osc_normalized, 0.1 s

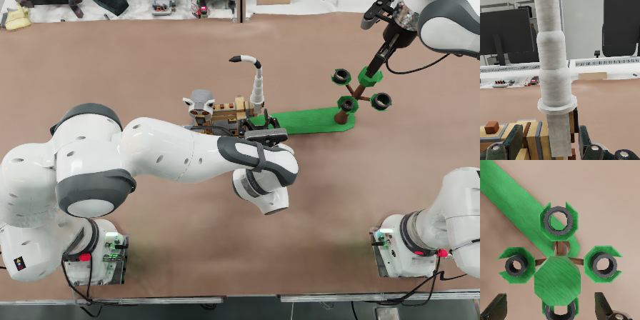R 454 -388 334, -1 2 -100, 76 -65 -2, 86. L 390 -36 184, 98 10 -18, 9 -99 -6, 57. Camera -94 18 1032, 35 1 -94, -1 -100 -1

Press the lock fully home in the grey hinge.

[0.003, 0.003, -0.018, 0.000, 0.000, 0.000, -1.00, 0.015, 0.002, 0.000, 0.000, 0.000, 0.000, -0.30]
